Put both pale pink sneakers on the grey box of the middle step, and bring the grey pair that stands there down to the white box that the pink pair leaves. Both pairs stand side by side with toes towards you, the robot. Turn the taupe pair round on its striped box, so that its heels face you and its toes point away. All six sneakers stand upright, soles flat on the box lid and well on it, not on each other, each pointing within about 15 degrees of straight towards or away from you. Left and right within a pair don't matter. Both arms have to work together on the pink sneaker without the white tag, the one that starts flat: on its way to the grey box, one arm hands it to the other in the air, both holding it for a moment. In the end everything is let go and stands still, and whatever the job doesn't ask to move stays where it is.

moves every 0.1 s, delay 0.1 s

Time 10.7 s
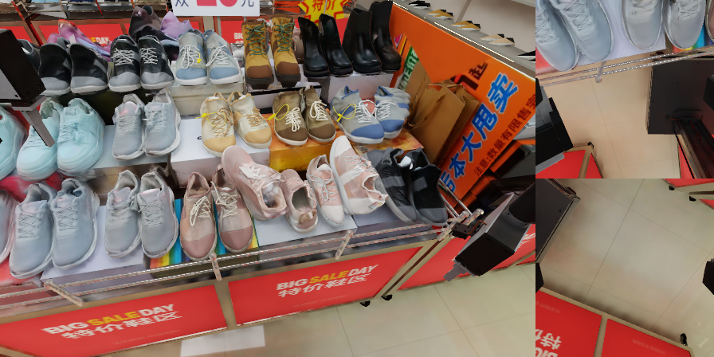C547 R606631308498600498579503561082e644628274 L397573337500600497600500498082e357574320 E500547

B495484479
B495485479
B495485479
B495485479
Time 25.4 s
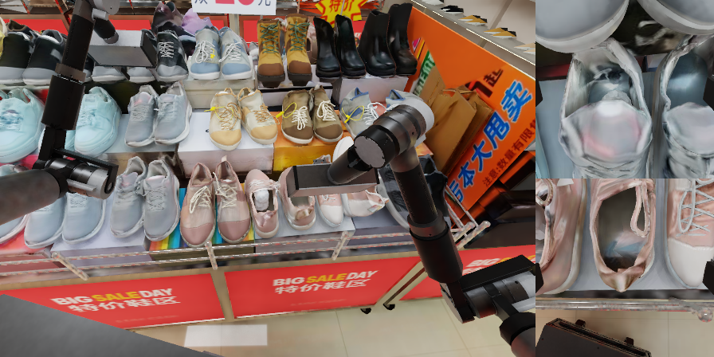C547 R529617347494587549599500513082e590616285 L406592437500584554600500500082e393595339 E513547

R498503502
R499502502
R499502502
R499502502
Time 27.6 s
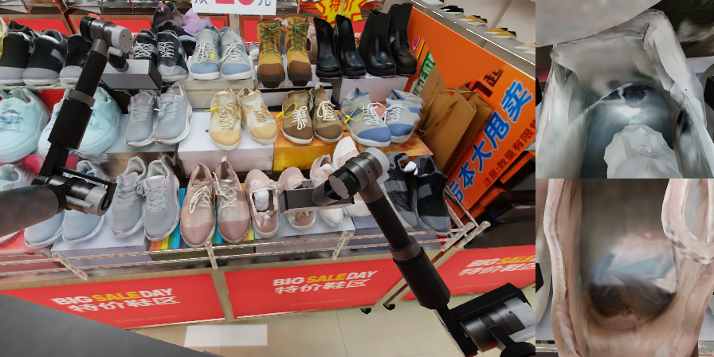C547 R527645356493587549599500514082e592628274 L401614445498584554600500504082e390604335 E513547

R500505503
R500502501
R500501500500499500460 L500500500500499500460
R500500500500499500460 L500500500500499500460
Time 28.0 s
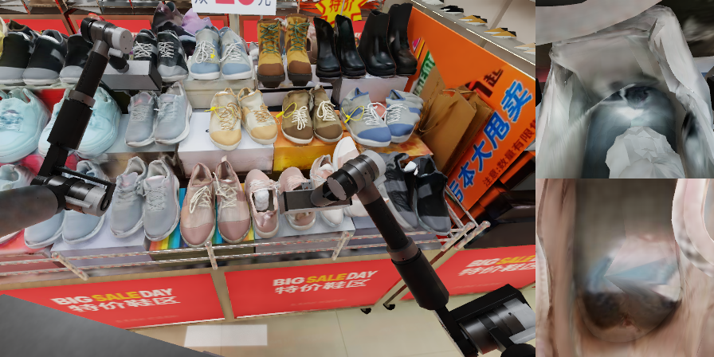C547 R527646357493587549599500514078e592628274 L401614445498584554600500504078e390604335 E513547

R500500500500500500460 L500500500500500500460
R500500500500500500460 L500500500500500500460
R500500500500500500460 L500500500500500500460
R500496499 L500498497
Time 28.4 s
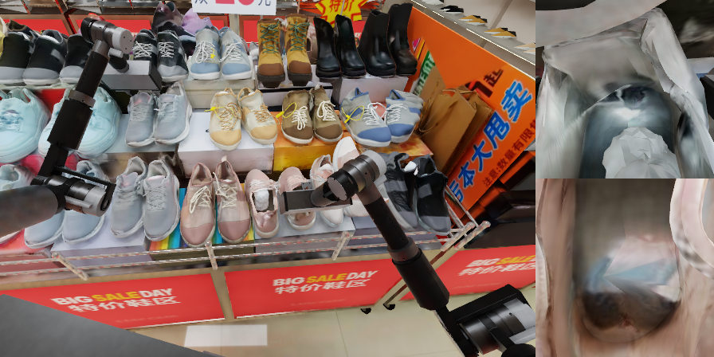C547 R527646357493587550599500514074e592628274 L401614445498584554600500504075e390604334 E513547

R500491498 L500497494
R500479496 L501491486
R500467494 L501484480
R499457493 L501472476
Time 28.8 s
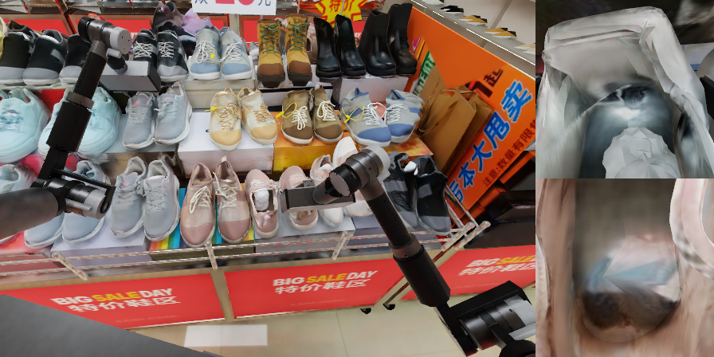C547 R528639354494587548599499514074e591625277 L401611439497585553600501504075e389604334 E513547

R500452492 L501464473
R500449491 L502460475
R499448491 L502460477
R498463494 L501470484e494487506
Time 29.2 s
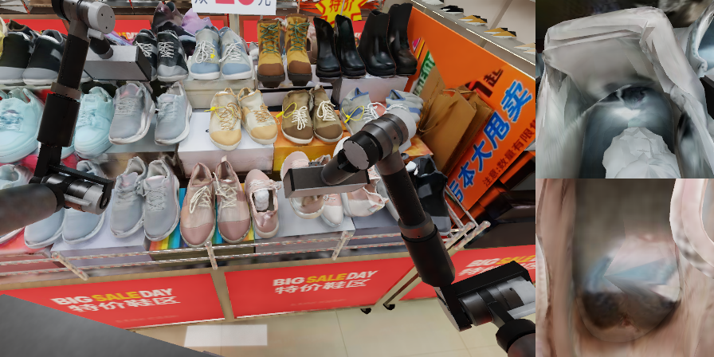C547 R528618350494587548599499514074e588617283 L402595427497585553600501504075e389602335 E513547

R498478497e489493504 L501481491e493490504
R500490498e492500499 L499491496
R499497499 L500498499
hold
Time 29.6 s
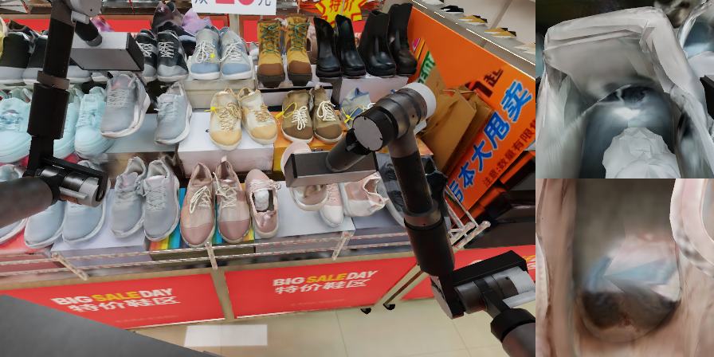C547 R528612349494587549599499514074e585613286 L401590425497585553600500504075e388599337 E513547

hold
hold
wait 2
R506499497501497500490 L505498496
R512498493501495500490 L510496492
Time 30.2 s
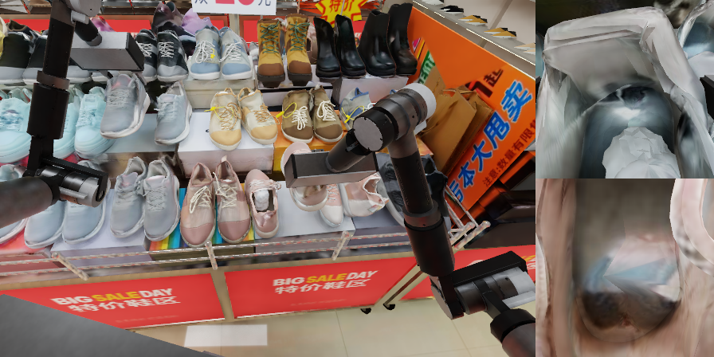C547 R528611348492587549599499517074e587614285 L402590424497585553600500505075e389599337 E513547

R523497488500491501490 L522491484500501499490
R531495483500487501490 L531487476500502499490
R544494478500483500490 L542487472
R553493475500478500490e540515484 L550489470501503500490
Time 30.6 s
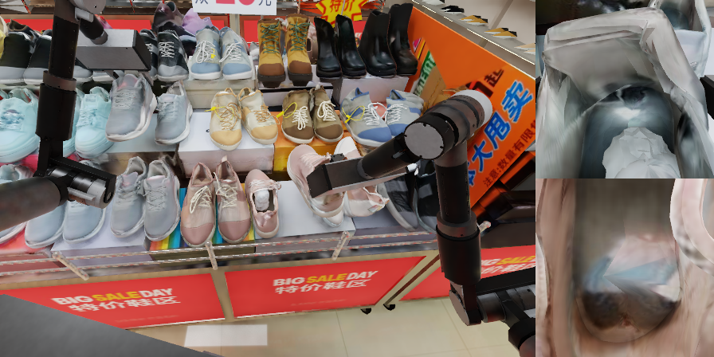C547 R541609340482587546593500537074e598618282 L414585414499585553600499504075e395599338 E513547

R557494478501478501490e541514482 L556497475e527503501
R555495480500478501490 L557505480e528504499
R560496482500474500490 L559511483
R564495484500471501490 L562514485500500499490
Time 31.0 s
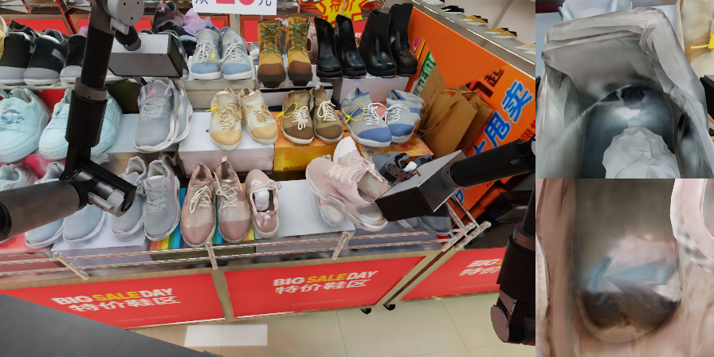C547 R562607332466586538575500566074e615621276 L435585406500584554600499502075e407600338 E513547

R566497487499471500490 L562516486
R564497489500471500490 L561516486
R552497491500476500490 L561516485499500501490
R541497493500481500490 L561516485e528498495
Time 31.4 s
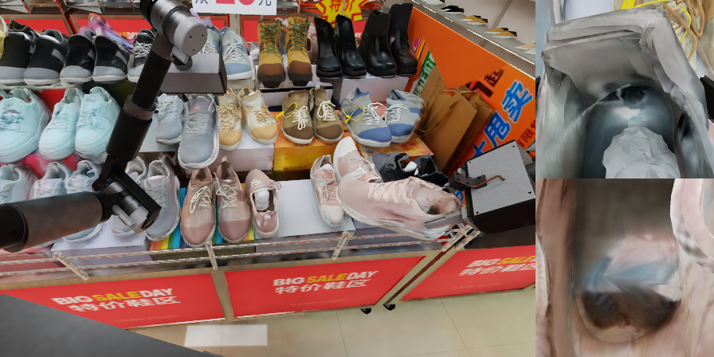C547 R591605325452586517534500594074e636617270 L465593399499584553600499503075e424603334 E513547

R528497496500486500490 L562516485e524496496
R518499498499492500490e505494502 L560515486500500500490
R509499499500496500490e498499502 L558514486
L555514486500500500490e522489498
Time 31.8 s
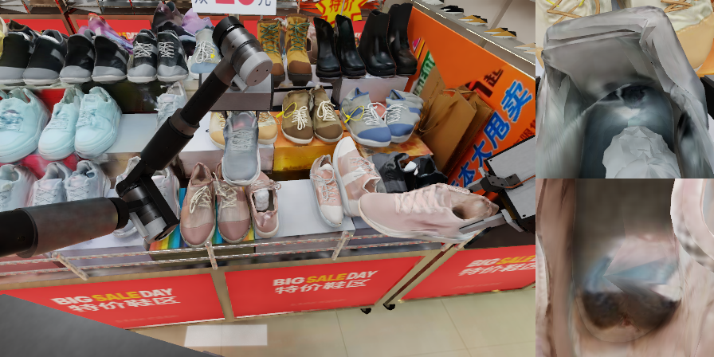C547 R599605324450586509519500598074e641614269 L488598394499585553600499503075e435602332 E513547

L555516486e519485501
L556517488501499501490
L548523492
L541530494e513492498
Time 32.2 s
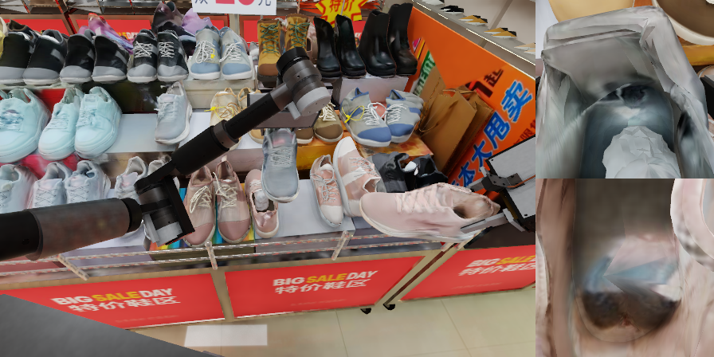C547 R600604324450586509519500598074e641614269 L512606388499584554600499505075e445598329 E513547

L529539499e501497502
L517543505
Re494502503 L509545506
Re493502503 L504545506
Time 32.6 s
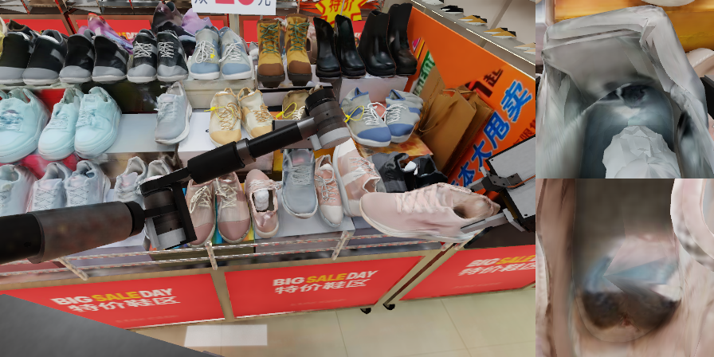C547 R600604324450586509519500598074e641614270 L523625389499584554600499505075e447600327 E513547

L501538505
L499532504e494509498
L499522503e495505499
L499515501
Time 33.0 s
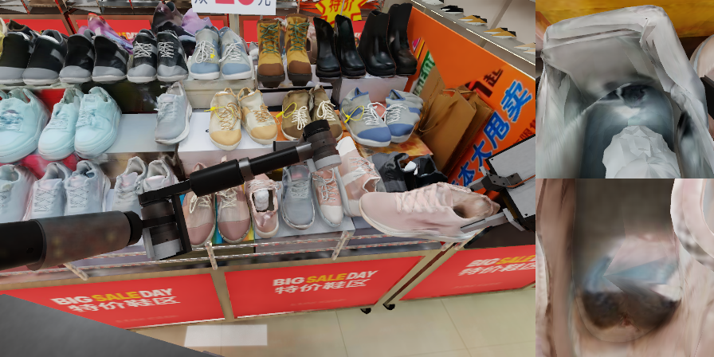C547 R600604324450586510519500598074e640615270 L523639392498584554600499505075e445605326 E513547

L500509501
L500505500
hold
hold
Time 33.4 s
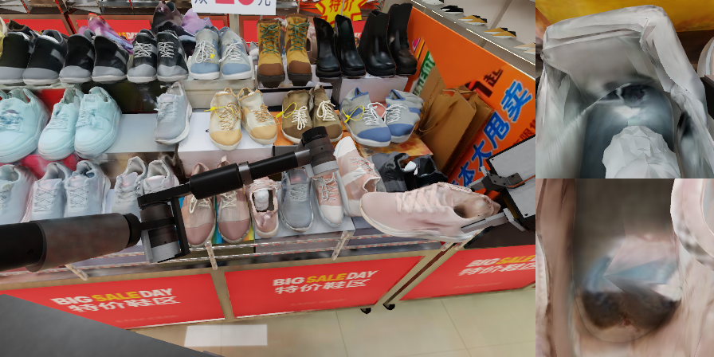C547 R600604324450586510519500598074e639615270 L524641392498584554600499505075e445606325 E513547

hold
hold
L500500500500500500514
L500500500500500500508
hold
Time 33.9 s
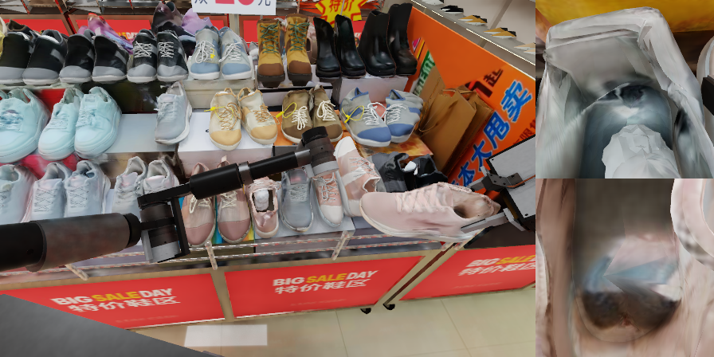C547 R600604324450586510519500598074e639615270 L524641392498584554600499505085e445606325 E513547

hold
hold
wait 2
L500495497
L500489494
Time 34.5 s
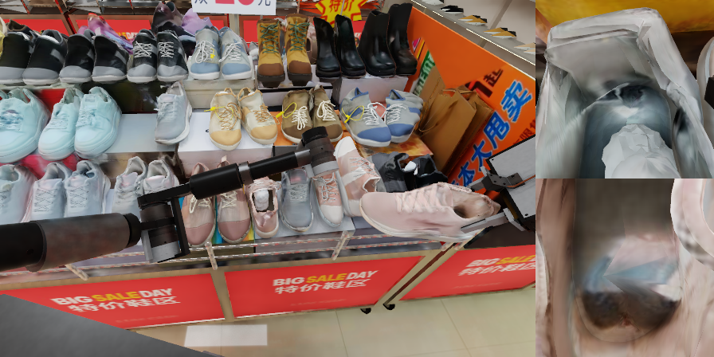C547 R600604324450586510519500598074e639615270 L524641391498584554600499505083e445605325 E513547

L500480488
L501473483
L501468479500507500500
L499465477499514500500
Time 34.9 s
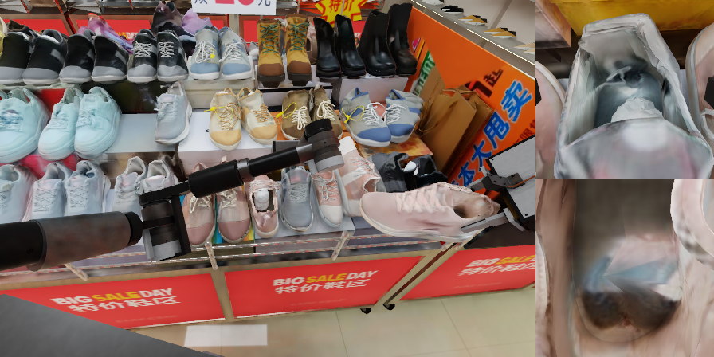C547 R600604324450586510519500598074e639615270 L524632385499584554600499503083e445605326 E513547

L496471481499526500500
L493479485499536500500
L487488490499540501500
L487492493499543501500
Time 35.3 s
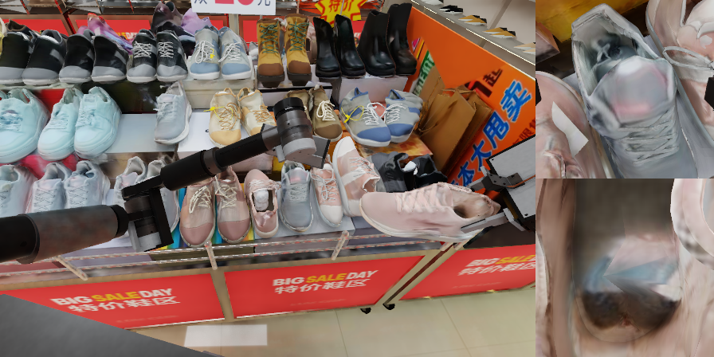C547 R600604324450586510519500598074e639615270 L522621376522586547591500458083e433605331 E513547

L485493493499547501500
L483493493499549501500
L483492493499548502500e467483512
L484491494500548502500
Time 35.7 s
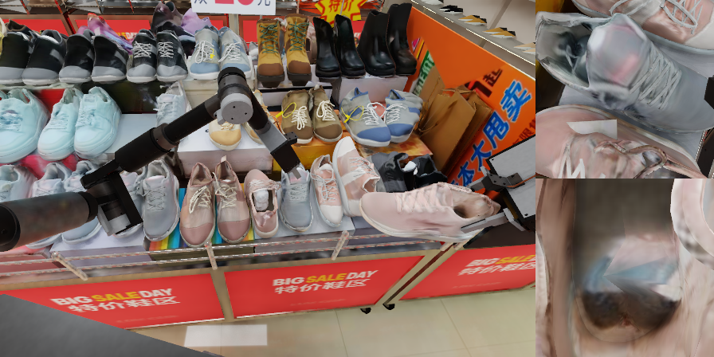C547 R600604324450586510519500598074e639615270 L517619371545588518536500407083e413601337 E513547

L485491493500549502500
L485491492500549502500
L487491493501547501500
L488491493501545501500
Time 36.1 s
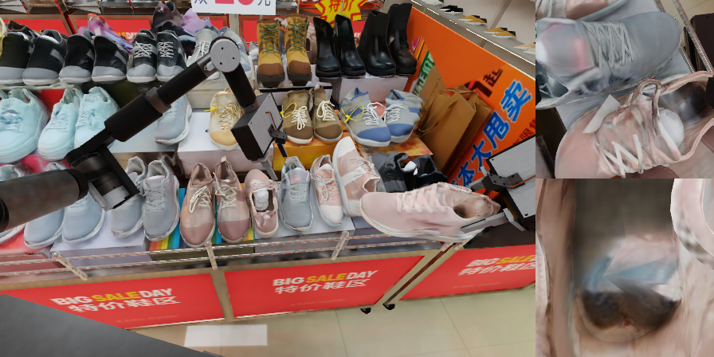C547 R600604324450586510519500598074e639615270 L510615367539589478451500413083e413588343 E513547

L488492493502546502500
L487492492502547502500e539472502
L490498490501540501500e535485497
L494506486501533500500
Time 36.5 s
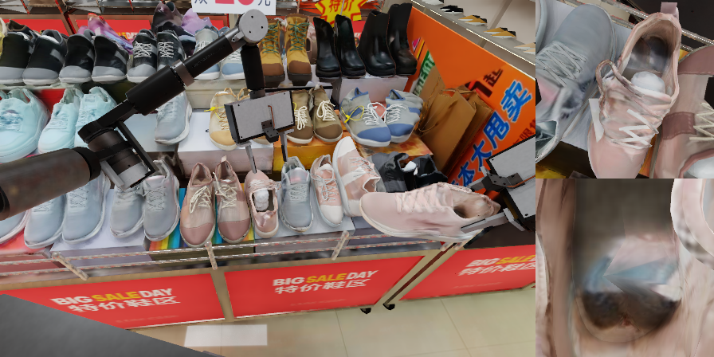C547 R600604324450586510519500598074e639615270 L504613363518591461409500458083e423577345 E513547

L495511488501521500500
L497515490500510500500
L498513493500504500500
L499511495e503517495
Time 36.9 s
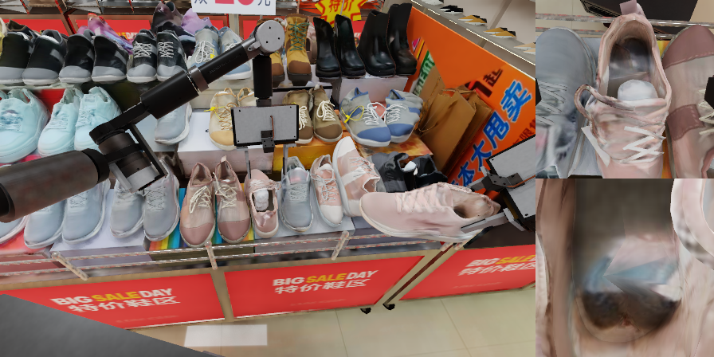C547 R600604324450586510519500598074e639615270 L502618359507591458401500484083e428578343 E513547

L499506497e504513495
L501502498
hold
hold
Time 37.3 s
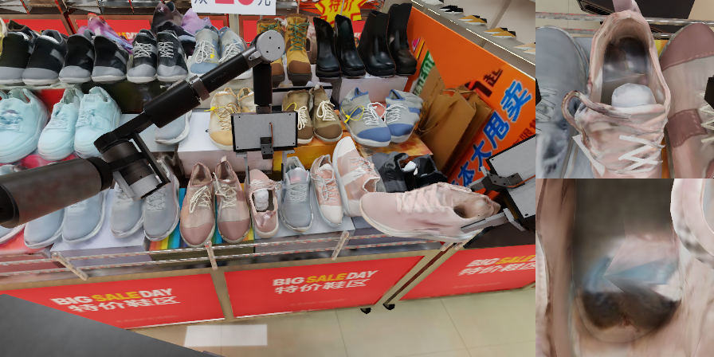C547 R600604324450586510519500598074e639615270 L502620358506591458401499485083e428582342 E513547

hold
L499504498
L499509496
L500519492
L500527489
L500533487
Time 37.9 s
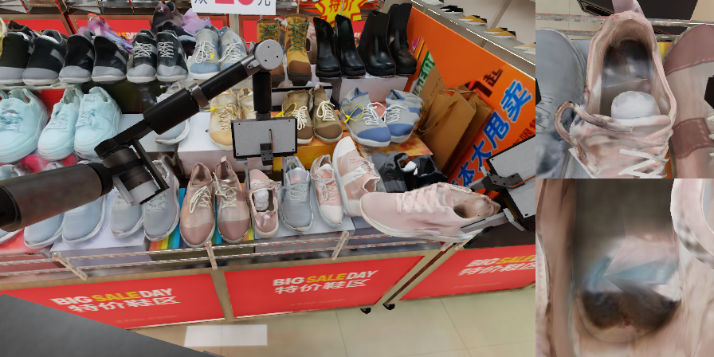C547 R600604324450586510519500598074e639615270 L502627355507591458401500484083e427587341 E513547

L501535487
L501530488e499523490
L501525489e499520491
L501518491
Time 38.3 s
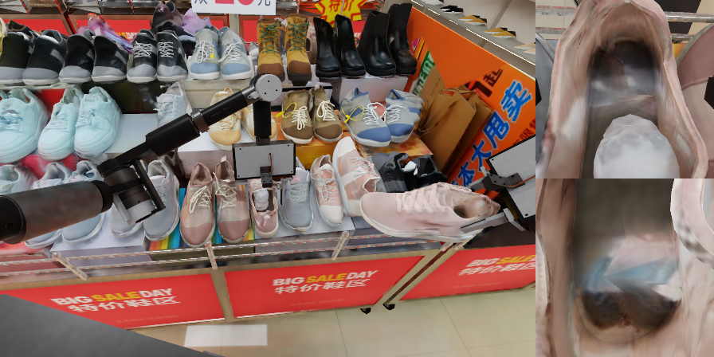C547 R600604324450586510519500598074e639615270 L502638351506591459401500484083e425596338 E513547

L500513494
L501508497
L500504498
L500501499500500500460
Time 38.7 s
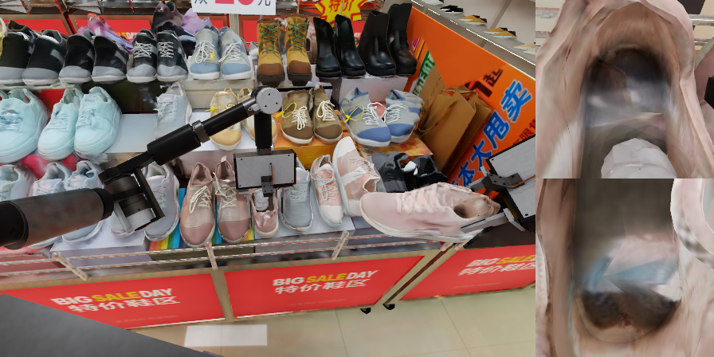C547 R600604324450586510519500598074e639615270 L503643348506591458401500484083e425599337 E513547

L500500500500500500460
L500500500500500500460
L500500500500500500460
L500500500500500500460
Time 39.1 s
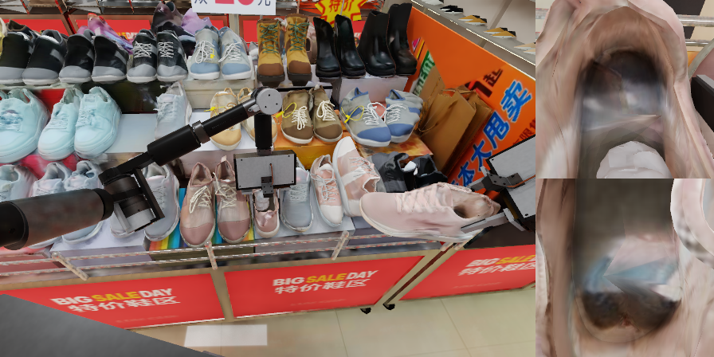C547 R600604324450586510519500598074e639615270 L503643348506591458401500484067e425599336 E513547

L500496499
L500491499
L500479496
L500467494
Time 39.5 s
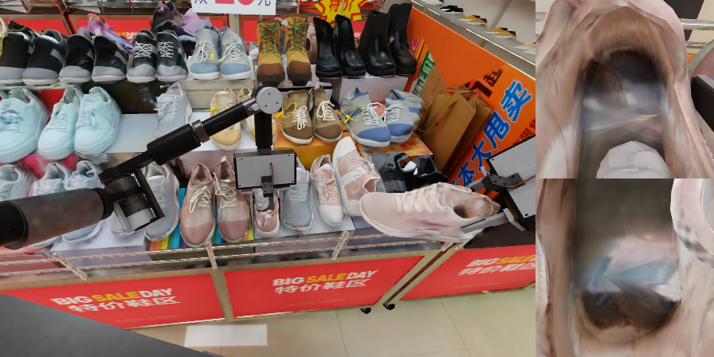C547 R600604324450586510519500598074e639615270 L502639347505591458401499484067e425598337 E513547

L501458493
L502453491
L502451490
L501450490
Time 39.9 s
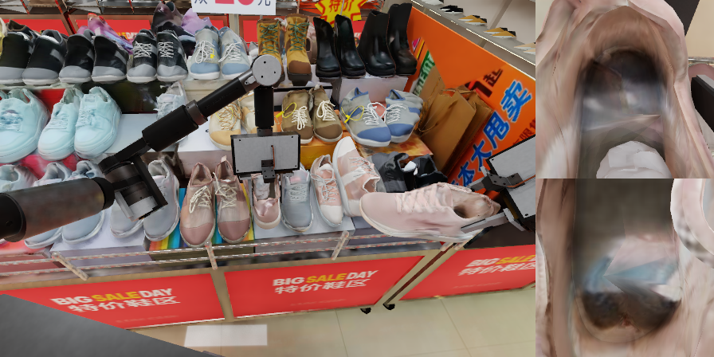C547 R600604324450586510519500598074e639615270 L503623343505591458401499484067e427592339 E513547

L501464493
L501479496
L500490498
L501497500
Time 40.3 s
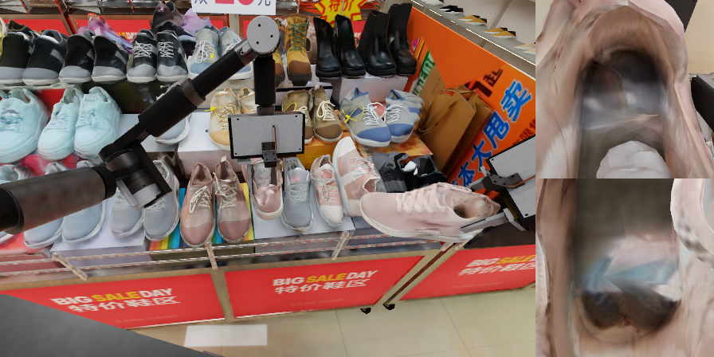C547 R600604324450586510519500598074e639615270 L503609341506591458401499484067e429586341 E513547

hold
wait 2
L498497503500495500490
L495494505500490500490
L491489510500483500490
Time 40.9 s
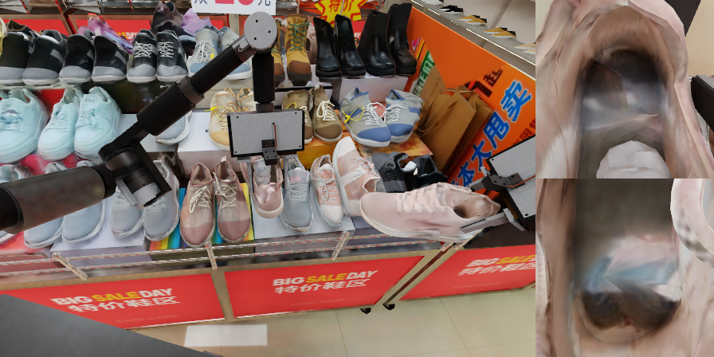C547 R600604324450586510519500598074e639615270 L502607342509591459403499477067e427587341 E513547

L488485514500476500490
L482480522501467500490
L477475529501460499490e473510500
L472474534501458499490e473509499
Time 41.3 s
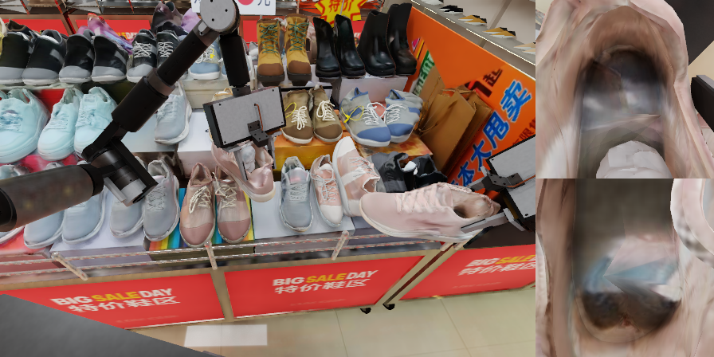C547 R600604324450586510519500598074e639615270 L495599351527591470426500433067e417588342 E513547

L470474536500458499490
L465476538500459500490
L461477540501460500490
L460483540501464500490
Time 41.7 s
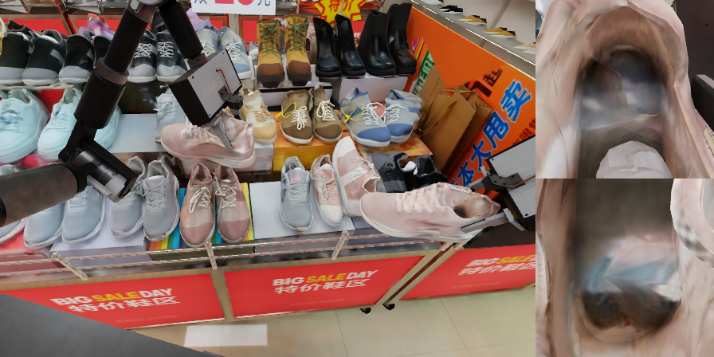C547 R600604324450586510519500598074e639615270 L480588367540591493482500402067e405589343 E513547

L461488538501468500490
L458493539500470500490
L455497540500471500490
L452499540500471500490e479503496
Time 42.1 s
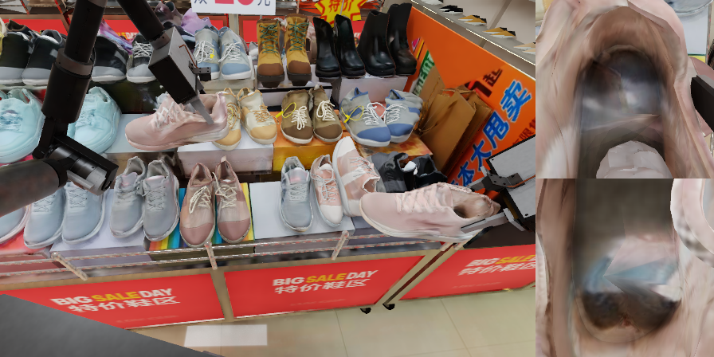C547 R600604324450586510519500598074e639615270 L462584385539591513529502404067e394588342 E513547

L450500539500472500490e480502496
L449500538500472500490
L447500537500471500490
L447500534500472500490
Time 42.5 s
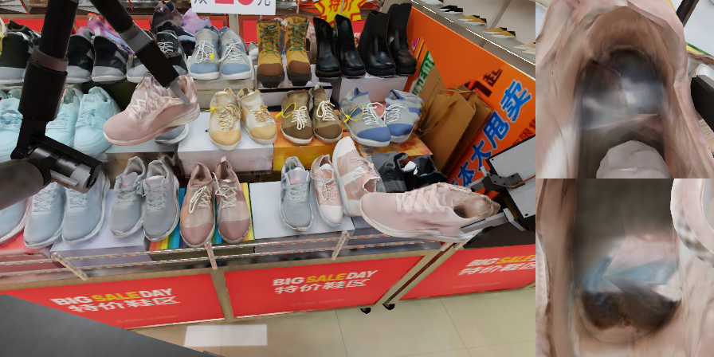C547 R600604324450586510519500598074e639615270 L440584402529591529568502427067e385588341 E513547

L448500531500474500490
L446499530500473500490
L442499530500472500490
L442500528500473500490
